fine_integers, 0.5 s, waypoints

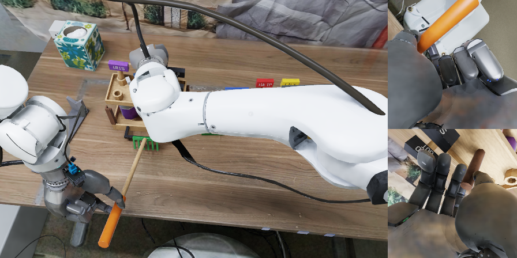R 627 251 199, 21 51 -83, 96 6 27, 19, tips -74 148 233, -75 178 230, -92 134 186, -105 129 162, -108 128 139. L 275 237 156, -34 -78 -53, -31 62 -72, 17, tips -69 147 217, -68 177 218, -36 153 135, -15 153 131, 1 157 123. Camera 98 48 786, 54 7 -84, 12 -99 0
62684,25143,19893,-18682,-21392,-8091,1888,-7408,14789,23263,-7451,17783,22989,-9174,13395,18583,-10499,12921,16210,-10762,12760,13937,27497,23733,15643,1878,-24022,11797,1682,-6909,14719,21726,-6833,17709,21811,-3564,15306,13498,-1499,15312,13052,144,15726,12293

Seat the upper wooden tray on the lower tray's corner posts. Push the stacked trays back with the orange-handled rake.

62304,24907,19169,-18698,-21374,-7778,0,-7404,14775,23271,-7449,17796,22995,-9173,13393,18579,-10498,12920,16208,-10747,12759,13911,27497,23733,15642,1871,-24017,11810,0,-6911,14714,21728,-6827,17700,21808,-3566,15308,13491,-1499,15313,13052,145,15721,12298
